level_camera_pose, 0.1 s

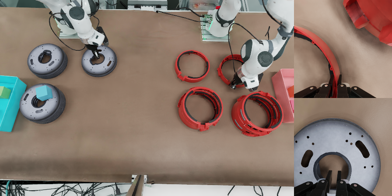R -316 987 624, 0 100 -2, 45 -2 -89, 13. L 543 1033 451, 3 100 8, -50 8 -86, 10. Camera 1056, 0 95 33, 100 0 0
R421747406500600498545498411013 L636758363503600508450508414010

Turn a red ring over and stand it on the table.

R421757407500600500551500414014 L636758363503600507450508414000
